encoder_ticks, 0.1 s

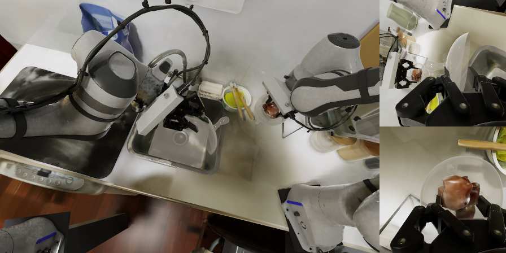R joints 18 -5 -11 -160 -5 155 85, 373 -427 269, 0 -2 -100, 96 26 0, 70. L joints -29 10 -25 -127 -75 139 -3, 273 -85 408, -31 -72 -61, -29 69 -67, 40. Camera 73 2 885, 38 -10 -92, -12 -99 6
2255,1989,1923,223,1992,3814,3018,70,1720,2165,1765,599,1192,3627,2010,40

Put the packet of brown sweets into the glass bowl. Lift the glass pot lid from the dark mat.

2262,2020,1924,229,2023,3837,2999,30,1719,2161,1765,595,1193,3630,2009,2
